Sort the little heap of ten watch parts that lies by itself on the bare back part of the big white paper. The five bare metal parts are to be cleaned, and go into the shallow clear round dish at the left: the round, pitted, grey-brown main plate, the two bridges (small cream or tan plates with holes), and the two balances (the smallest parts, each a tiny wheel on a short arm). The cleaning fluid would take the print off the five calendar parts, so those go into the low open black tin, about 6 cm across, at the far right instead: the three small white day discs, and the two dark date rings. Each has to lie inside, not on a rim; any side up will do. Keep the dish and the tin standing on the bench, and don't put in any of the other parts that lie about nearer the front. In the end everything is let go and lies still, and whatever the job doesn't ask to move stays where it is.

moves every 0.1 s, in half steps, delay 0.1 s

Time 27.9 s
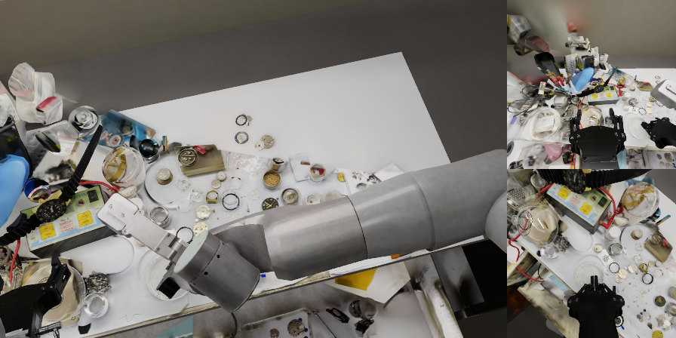C566 R468707295465591523555500583001e566635298 L424673287473558577595502531070e456660164

R501506498498500499531e497492503
R498502499500500500523e497490503
R498496506503500499506
hold
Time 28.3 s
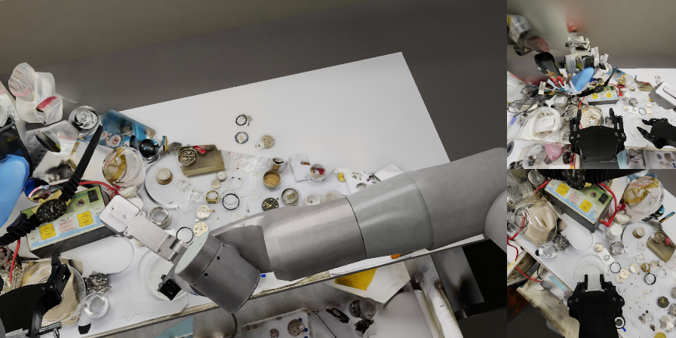C566 R468708295466591522555500583030e566634299 L424673287473558577595502531070e456660164

hold
hold
R501482507
R505466513
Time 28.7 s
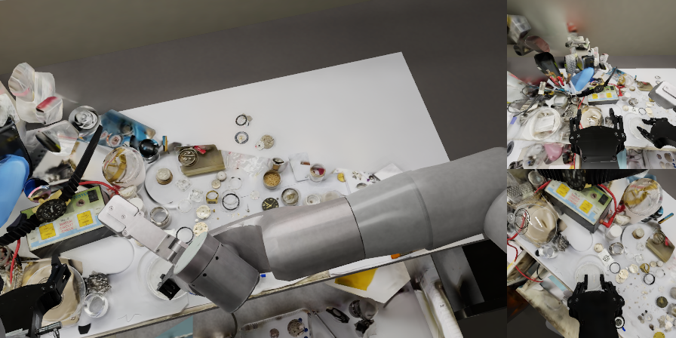C566 R468707295467592522555500583031e567633300 L424673287473558577595502531070e456660164

R515446541499496502500
R527440565
R541456604502496501500
R550476620502494501500
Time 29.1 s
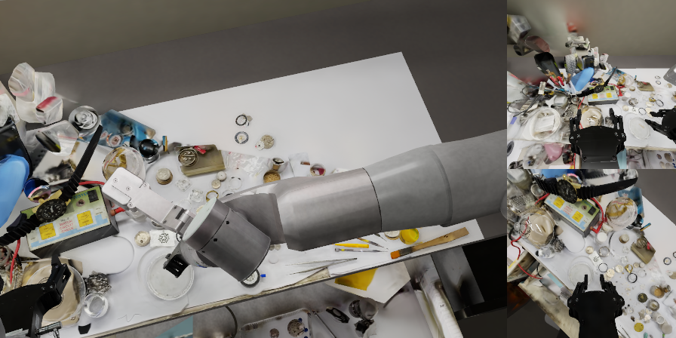C566 R472697306465591520551501586031e573628304 L424673287473558577595502531070e456660164

R561492636501498498500
R562496638501498498500
R562498638501498498500
R562498636501498498500
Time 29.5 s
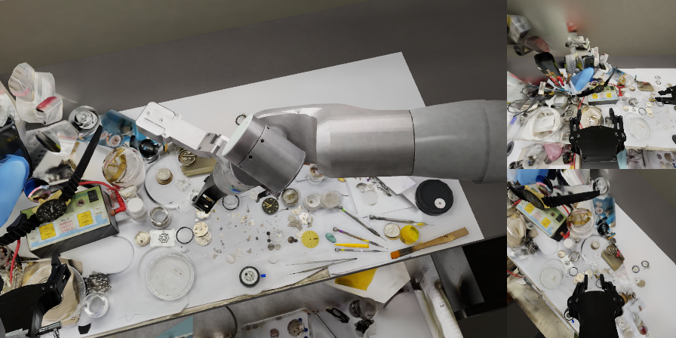C566 R483696331464592518547501588031e582622310 L424673287473558577595502531070e456660164

R563502635501498498500
R562504632501498498500
R555520614502498496500
R543532594
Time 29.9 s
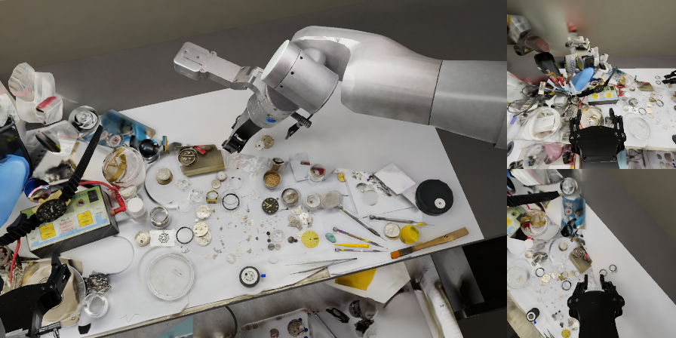C566 R493698353464592516544501590031e586617312 L424673287473558577595502531070e456660164

R527536559
R515532537
R505518513
R504508502
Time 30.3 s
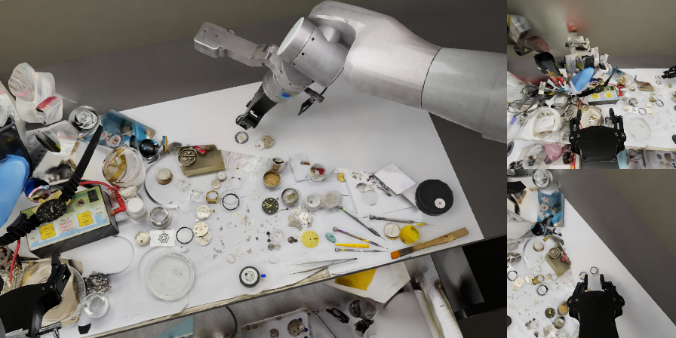C566 R498704364465592517544500590031e582616311 L424673287473558577595502531070e456660164

hold
hold
R493510501500496500500
R488516504501492503500
R483522504501490503500
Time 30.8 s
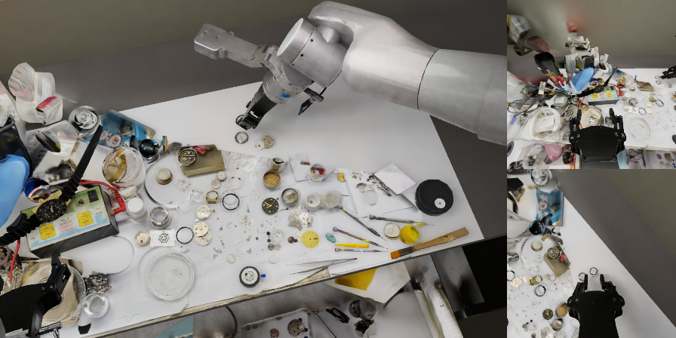C566 R497705365464592517542500591031e580617311 L424673287473558577595502531070e456660164

R482526506500488500500
R485524505500492500500
R488520504502496501500
R497516501
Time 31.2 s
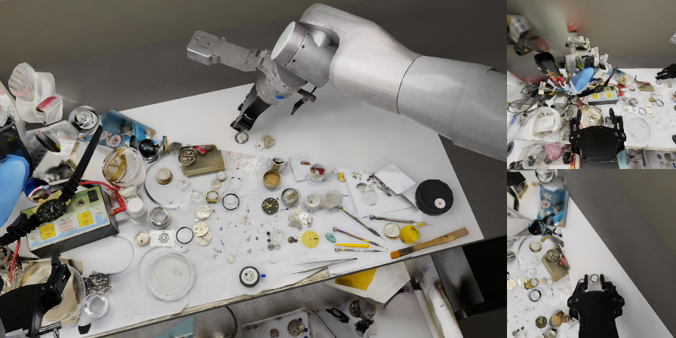C566 R493709366461591515536500593031e574619308 L424673287473558577595502531070e456660164

R501512498
R501508498
R502508496
R504510495
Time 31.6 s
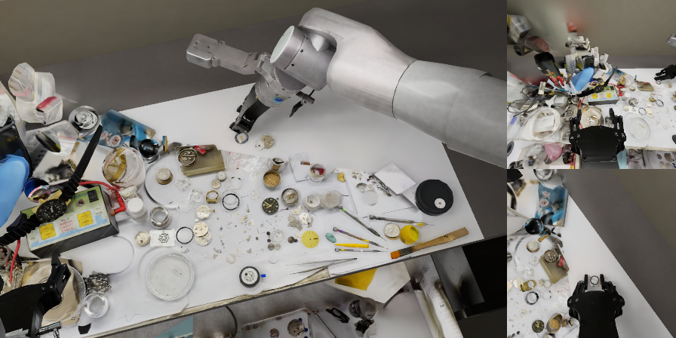C566 R493711366461591515536500593031e573620308 L424673287473558577595502531070e456660164

R505514493
R505514493498500499469
R505516493498500499469
R504514491498498499481
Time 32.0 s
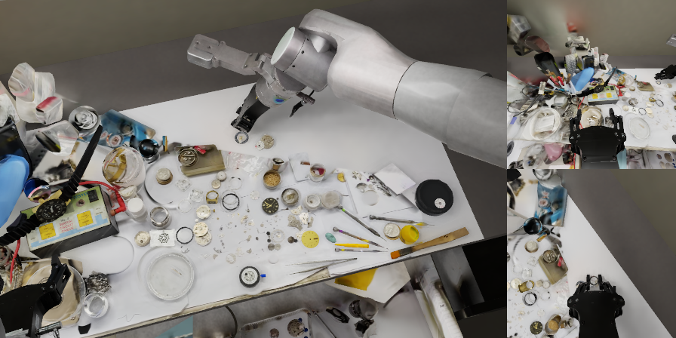C566 R493711366461591515536499593020e573620308 L424673287473558577595502531070e456660164

R504512491499498497481
R503502493497500497481
R500494496
R504478495
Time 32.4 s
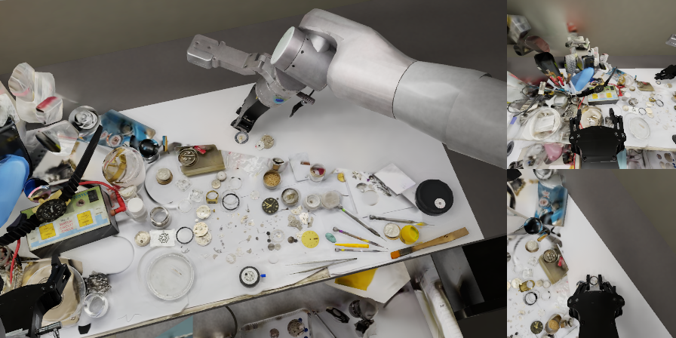C566 R493711366462591515536500593021e574619308 L424673287473558577595502531070e456660164

R510464496
R523454497
R533452494
R529462493
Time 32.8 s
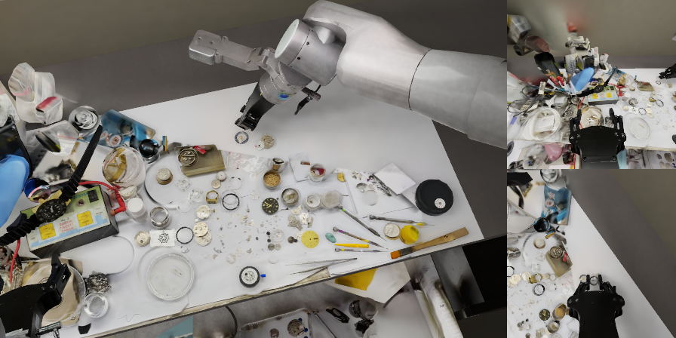C566 R496705364462592514535500594021e579616311 L424673287473558577595502531070e456660164

R521474496e544496508
R512486498e524504504
R504496500
hold
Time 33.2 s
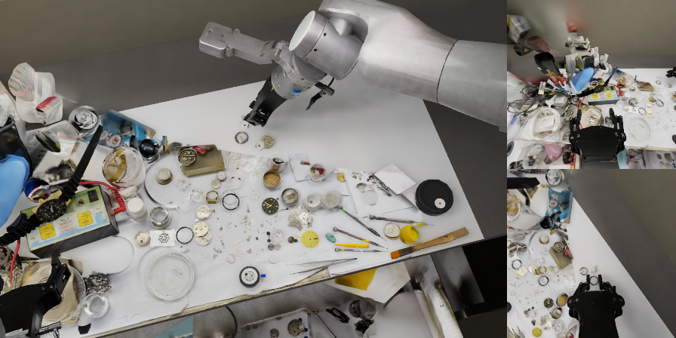C566 R500701363462591514535500594021e587614312 L424673287473558577595502531070e456660164

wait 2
R513490495
R525482487
R550478478
R569478470500504500490
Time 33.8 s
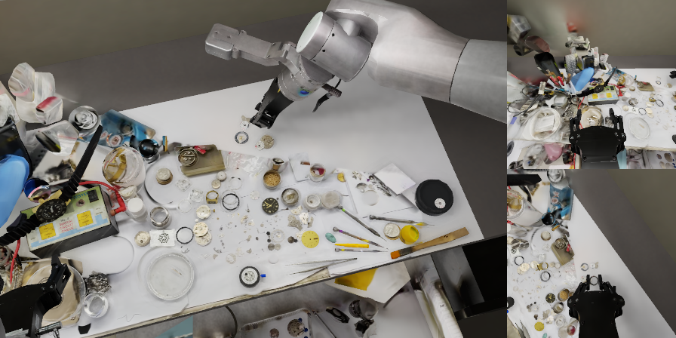C566 R503699361462592514535500594021e593614313 L424673287473558577595502531070e456660164

R594486461499506497490
R607494451499506497490
R618500445499508497490
R621502444497508497490
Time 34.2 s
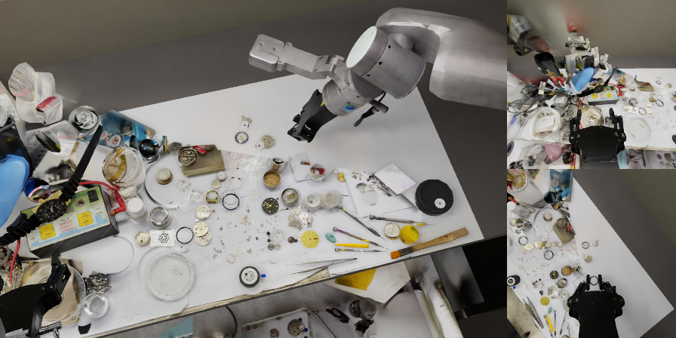C566 R521696352464592516539500592021e613612311 L424673287473558577595502531070e456660164

R621502444497506497490
R617500447499506497490
R618502445499508497490
R621504444497508497490
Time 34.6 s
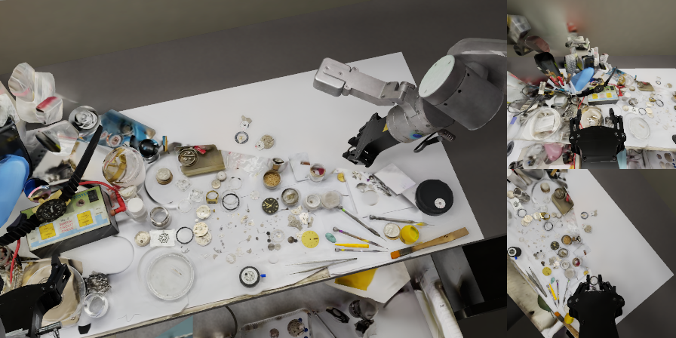C566 R544696341466593516543500590021e635609302 L424673287473558577595502531070e456660164

R618510445497508497490
R613516447497508497490
R594532452497506497490
R574544464498506499490
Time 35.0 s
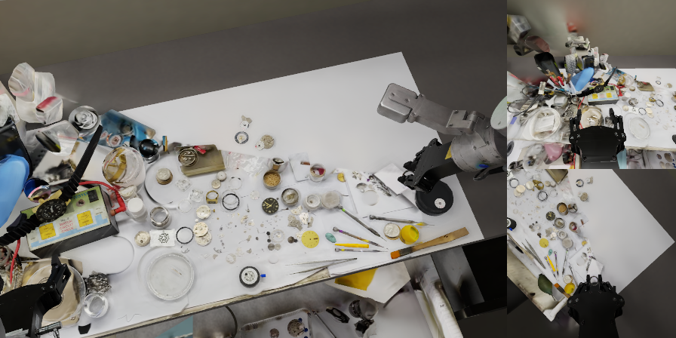C566 R566698331469594517547499588021e650605289 L424673287473558577595502531070e456660164

R548542472
R533536479
R513518490
R507508494
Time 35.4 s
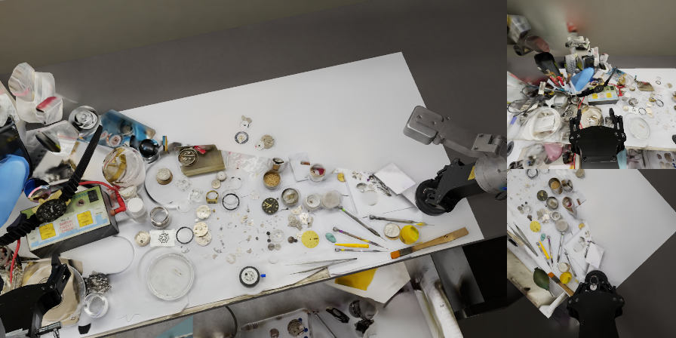C566 R574705327469594517548500588021e655604283 L424673287473558577595502531070e456660164

hold
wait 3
R502502501498500499514
R500502500498498499512
R492484503501502498510
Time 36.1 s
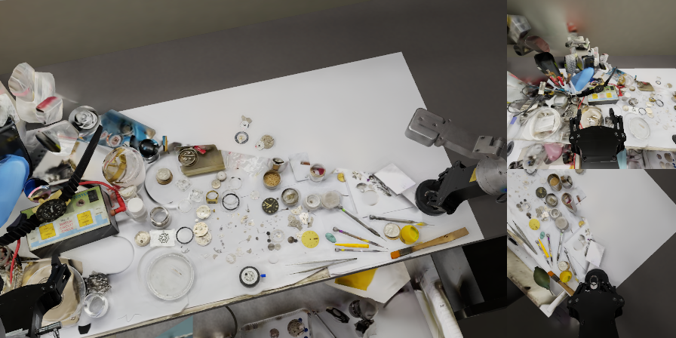C566 R575706327470594516548501588026e655604283 L424673287473558577595502531070e456660164

R482468506
R452454521503514503495
R430450532503528503494
R399464540504534502500
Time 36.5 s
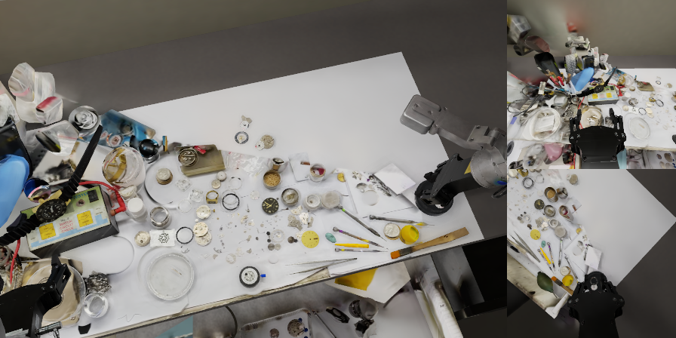C566 R571700329472594519557500582029e652604286 L424673287473558577595502531070e456660164

R379480547506538502500
R365490548505540504500
R366494546503540503500
R363496547503540503500e371558561
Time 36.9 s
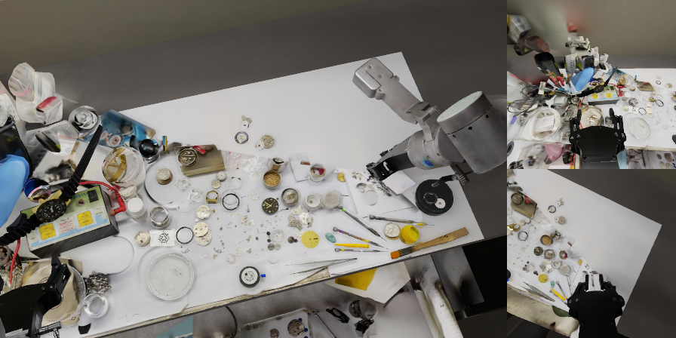C566 R550697339480593529580498560026e636611300 L424673287473558577595502531070e456660164

R363494549505540504500e363558547
R364502541502542505500
R364502541500542504500
R364502541502542505500
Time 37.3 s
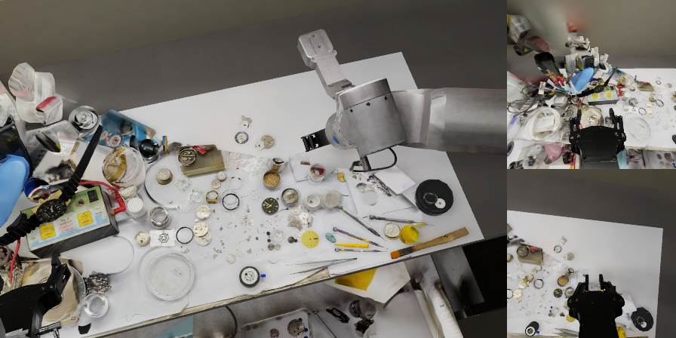C566 R523697351491592538596498527026e605621309 L424673287473558577595502531070e456660164

R365502543505542504500
R387518533501534503500
R406530524501528503500
R439532516501516503500e409522464
